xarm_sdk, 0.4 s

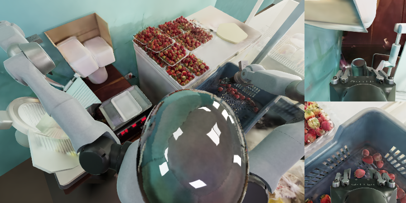R 672 -328 216, 45 10 -89, 22 -98 0, 50. L 406 800 351, 14 10 -99, -53 -83 -16, 37. Camera -56 36 1045, 49 11 -87, 22 -98 0
right.set_servo_cartesian([671.8, -328.1, 215.6, 179.8, -27.5, 12.7])
right.set_gripper_position(416)
left.set_servo_cartesian([405.9, 799.5, 350.6, -171.0, -3.6, -32.9])
left.set_gripper_position(309)

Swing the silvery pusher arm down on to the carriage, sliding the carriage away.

right.set_gripper_position(428)
left.set_servo_cartesian([370.6, 772.7, 381.7, -174.2, -3.0, -34.2])
left.set_gripper_position(276)
